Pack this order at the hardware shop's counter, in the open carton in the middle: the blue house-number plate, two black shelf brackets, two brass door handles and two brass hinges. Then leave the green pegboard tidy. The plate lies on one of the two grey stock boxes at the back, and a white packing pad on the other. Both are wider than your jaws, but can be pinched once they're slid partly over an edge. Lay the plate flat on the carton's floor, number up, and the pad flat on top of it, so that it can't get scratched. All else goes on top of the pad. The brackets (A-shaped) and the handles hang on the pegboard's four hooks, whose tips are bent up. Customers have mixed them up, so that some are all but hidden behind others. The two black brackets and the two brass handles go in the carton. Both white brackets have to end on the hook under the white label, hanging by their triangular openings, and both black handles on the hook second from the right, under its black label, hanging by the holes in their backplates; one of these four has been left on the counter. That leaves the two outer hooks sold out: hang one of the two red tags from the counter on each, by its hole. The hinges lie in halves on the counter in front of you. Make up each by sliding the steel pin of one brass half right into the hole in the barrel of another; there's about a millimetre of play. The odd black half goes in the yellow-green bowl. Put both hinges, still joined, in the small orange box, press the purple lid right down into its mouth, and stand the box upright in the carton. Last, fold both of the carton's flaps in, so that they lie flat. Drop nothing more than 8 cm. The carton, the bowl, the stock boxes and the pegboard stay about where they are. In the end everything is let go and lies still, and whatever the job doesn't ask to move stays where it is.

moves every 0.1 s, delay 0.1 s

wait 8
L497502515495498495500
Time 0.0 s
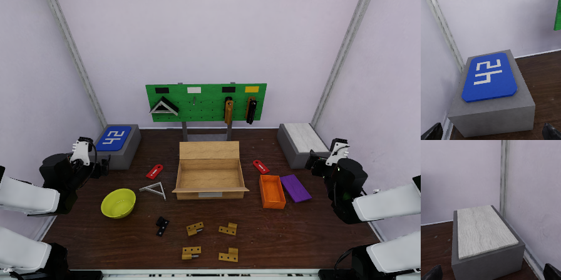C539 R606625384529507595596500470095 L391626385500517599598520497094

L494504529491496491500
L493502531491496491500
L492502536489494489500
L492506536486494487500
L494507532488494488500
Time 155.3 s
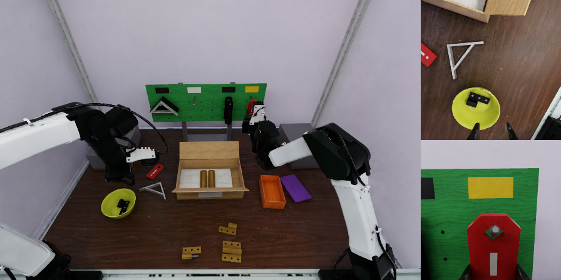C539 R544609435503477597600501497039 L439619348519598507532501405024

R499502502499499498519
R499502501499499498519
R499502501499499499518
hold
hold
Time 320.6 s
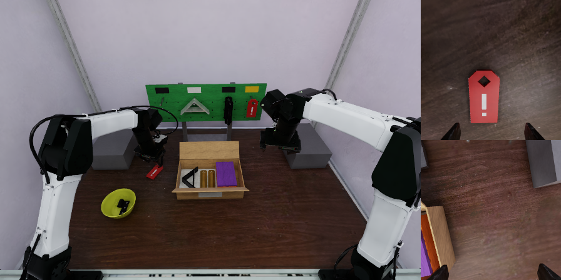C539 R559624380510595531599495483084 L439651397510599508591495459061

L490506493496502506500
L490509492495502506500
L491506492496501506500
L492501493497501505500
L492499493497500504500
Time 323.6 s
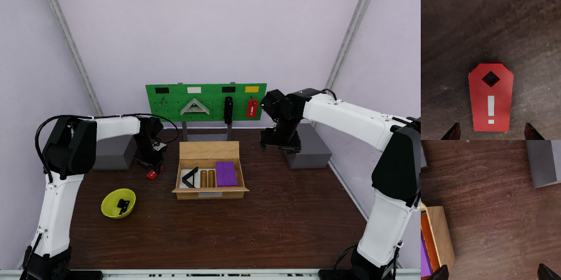C539 R559624380510595531599495483084 L436659394503600503590499457061

L501515504
L501513503
L501512502
L500511502
L500511501
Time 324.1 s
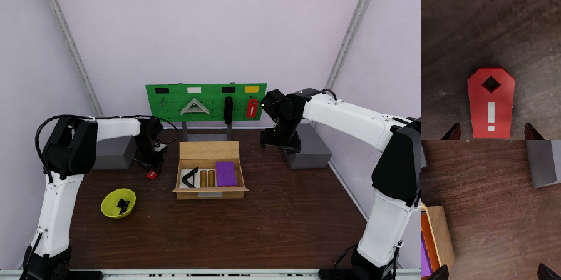C539 R559624380510595531599495483084 L436660395503600505590499457061

L500511501
L500511500
L499510499
L500507499
L500503500
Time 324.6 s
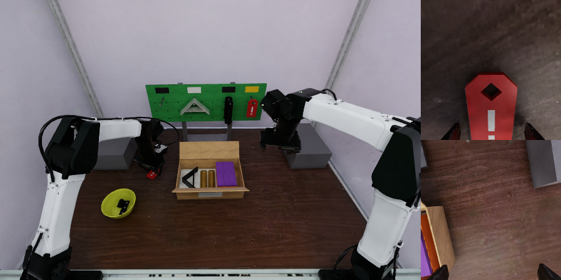C539 R559624380510595531599495483084 L436662395503600504590499457061

hold
hold
hold
L500499500500500500460
L500499500500500500460
L500499500500500500460
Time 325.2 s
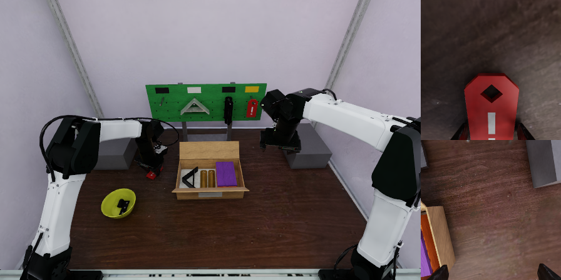C539 R559624380510595531599495483084 L436663395503600504590499457047

L500499500500500500462
L500499500500500500462
L500499500500500500462
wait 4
L500475500
L500451500
L500429501
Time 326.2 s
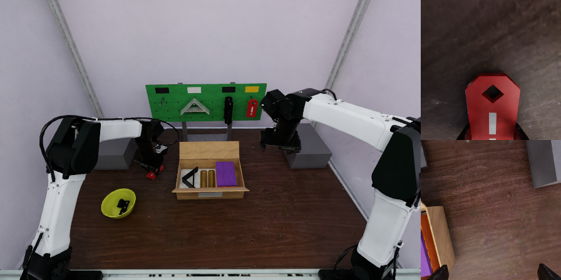C539 R559624380510595531599495483084 L436662395503600504590499457039

L500415499
L499427497507498498490
L499443495513497497490
L499458495519496496490
L502465504524495495490
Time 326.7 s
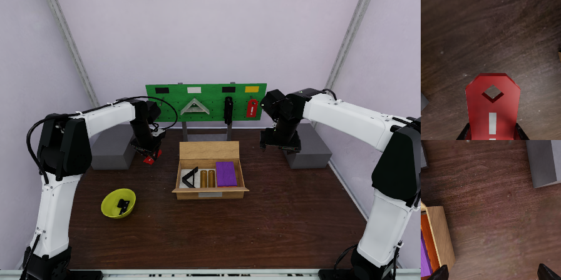C539 R559624380510595531599495483084 L437642397505599509591500457039

L506468516530494494490
L510467523533494493490
L512465525534494492490
L512462527535494491490
L512460528536494491490
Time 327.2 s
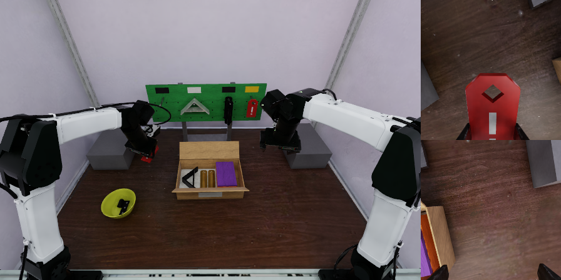C539 R559624380510595531599495483084 L436636395507594535593506464039

L511458527536494491490
L512457528537494491490
L511455528537493491490
L510453527537493490490
L510451526538493490490
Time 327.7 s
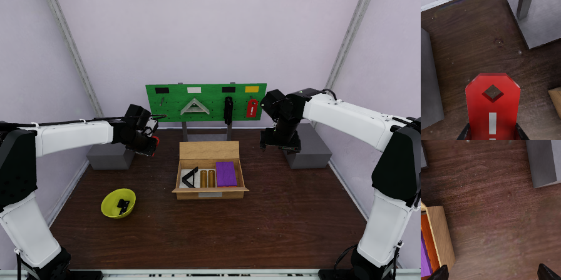C539 R559624380510595531599495483084 L438631399509578562595511472039

L509449526538493490490
L509446525539493489490
L509444524539493489490
L508443522539493489490
L508440520539493489490
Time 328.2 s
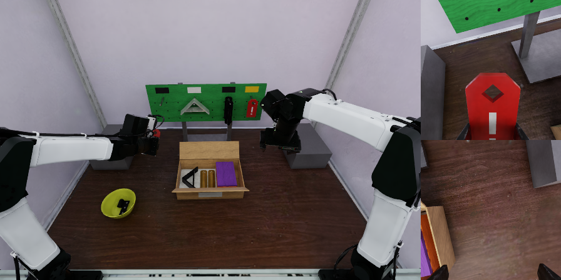C539 R559624380510595531599495483084 L441626404509554584597513481039

L507439519540493489490
L506442518539494489490
L505447516538494490490
L504452514537494491490
L504452511537494491490
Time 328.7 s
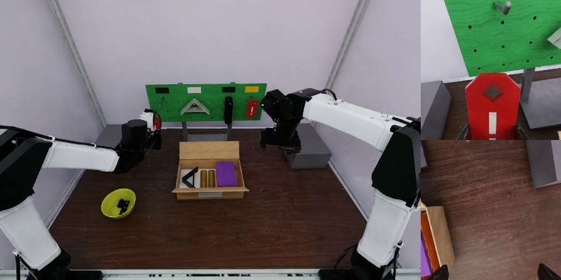C539 R559624380510595531599495483084 L443616408507523597599510490039

L505450511537494491490
L505449511537494490490
L505454511530495491490
L505455511525497492490
L504456508520498493490
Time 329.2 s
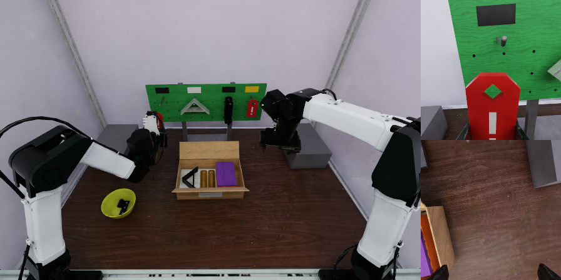C539 R559624380510595531599495483084 L445612415501492600600507499039

L503462504516499494490
L503472504511499496490
L503478505509500497490
L504480507508500497490
L504482507507500497490
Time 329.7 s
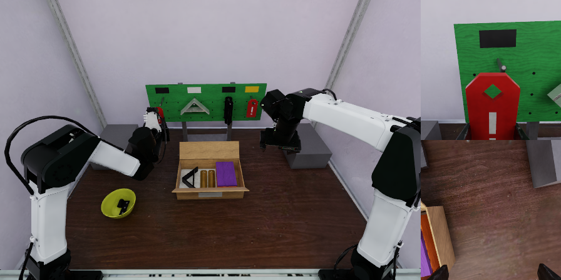C539 R559624380510595531599495483084 L446608418499483599600504502039

L504482505507500498490
L503481502507500498490
L502481500506501498490
L502481499506501498490
L502481499506501497490
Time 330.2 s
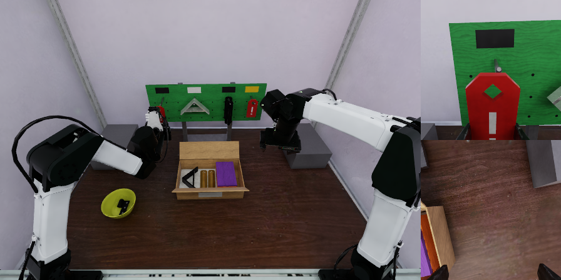C539 R559624380510595531599495483084 L447608419499482598600503502039

L502481499506501497490
L502482499506501498490
L501484499505500498490
L501489499504501499490
L501493499
L500496499
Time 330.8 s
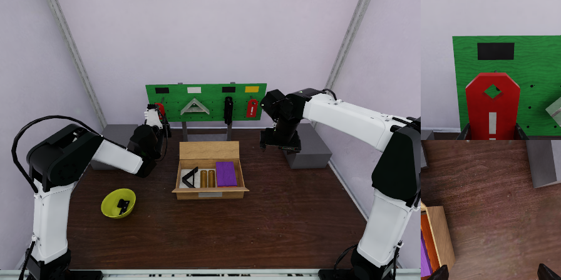C539 R559624380510595531599495483084 L447604419498478597600501502039

L501498499
hold
hold
hold
hold
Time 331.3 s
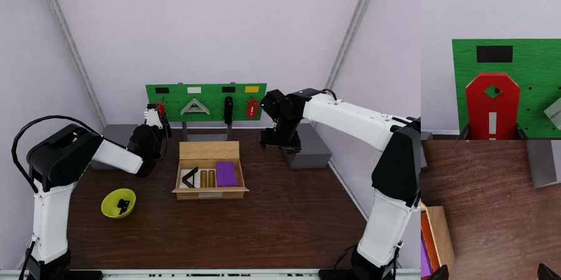C539 R559624380510595531599495483084 L448603419499477597600501501039

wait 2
L502502501
L504504502
L504505502
L502504503
L502505503
L502505503
L502506503
L502506503
L501507502
L502509503
L502508504
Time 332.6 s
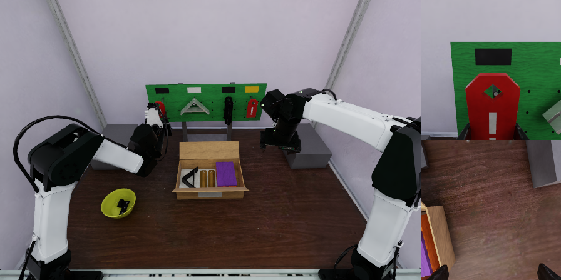C539 R559624380510595531599495483084 L448603420499476597600501501039

L501505506
L499502507
L499501506
L498502504
L499504502
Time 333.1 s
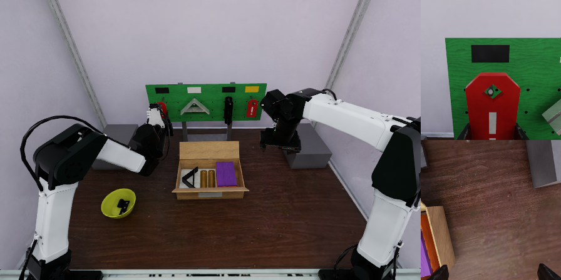C539 R559624380510595531599495483084 L449604421500476597600501501039

L499504502
L499504502
L499504502
L499504502
L500503501
L500502501
hold
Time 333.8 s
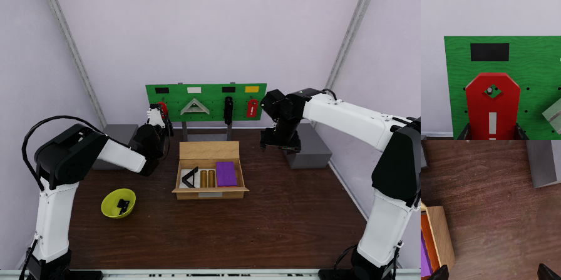C539 R559624380510595531599495483084 L449604422500476597600501501039

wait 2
R496504506504494503500 L499505506497498499490
R493508512508488506500 L498508512494496499490
R489511517511482508491 L497508519495496499490
R486506522515478511491 L498508524496498500490
R484499529519476513489 L498507519
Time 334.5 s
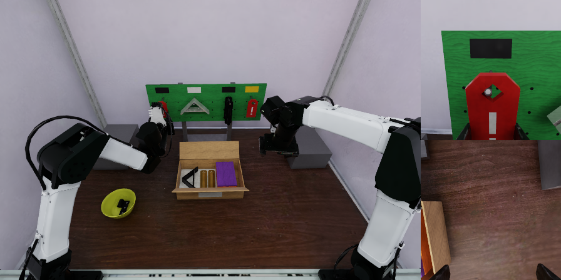C539 R558630380505595532600497493078 L450605425497479598600501504039

R482497531521475514495 L497505510
R480497532521474515492 L497505503498500500518
R479497532521474515495 L499503501499501499518
R478496532522474515491 L500498494499501499517
R478494531522473515494 L500492486
